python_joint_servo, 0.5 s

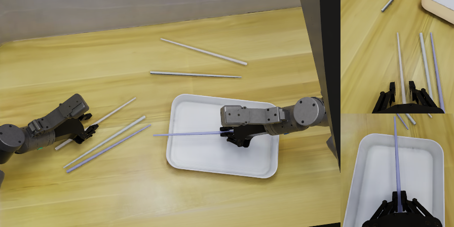R joints 10 54 -32 -97 7 13 58, 347 -171 73, 9 63 -77, 99 -9 5, 7. L joints -17 46 39 -88 -18 24 -43, 425 161 32, 29 -61 -74, -90 -44 2, 27. Camera 150 -11 1100, 25 -3 -97, -13 -99 0
right.servo_j([0.168, 0.949, -0.562, -1.697, 0.118, 0.224, 1.015])
right.gripper.move(0.007)
left.servo_j([-0.294, 0.811, 0.676, -1.536, -0.319, 0.425, -0.748])
left.gripper.move(0.027)

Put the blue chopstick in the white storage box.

right.servo_j([0.170, 0.990, -0.542, -1.617, 0.172, 0.160, 0.978])
right.gripper.move(0.000)
left.gripper.move(0.026)
